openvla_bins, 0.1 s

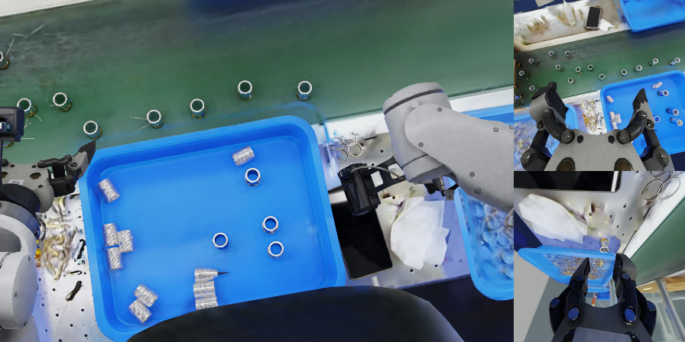R 252 -9 983, 23 15 96, -31 -92 22, 43. L -280 -37 848, 1 -65 76, 100 2 1, 121. Camera 1039, 0 -23 -97

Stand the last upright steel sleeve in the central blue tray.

131 126 129 130 130 124 88 128 128 128 128 128 128 255
